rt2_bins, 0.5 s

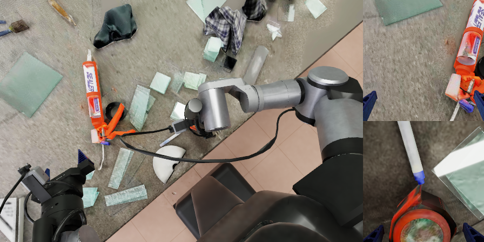R 279 -178 33, 5 13 -99, 94 -33 0, 80. L 438 224 205, 79 -11 -60, -15 -99 -2, 103. Camera 234 -62 822, 11 -9 -99, -65 -76 0

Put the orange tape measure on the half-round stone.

0 128 128 127 128 129 127 210 128 128 128 128 128 128 0
